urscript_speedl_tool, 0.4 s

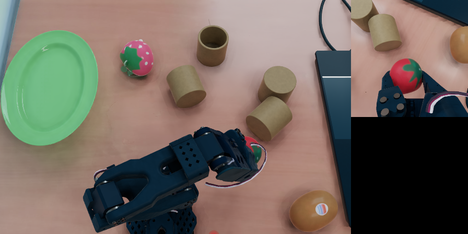R 114 580 225, 47 85 23, 44 0 -90, 42. Camera 650, 0 89 45, 100 0 0

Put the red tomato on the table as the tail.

speedl(in_tool([0.233, -0.128, 0.013, 0.30, 0.41, -0.40]), a=5)
rq_move(199)
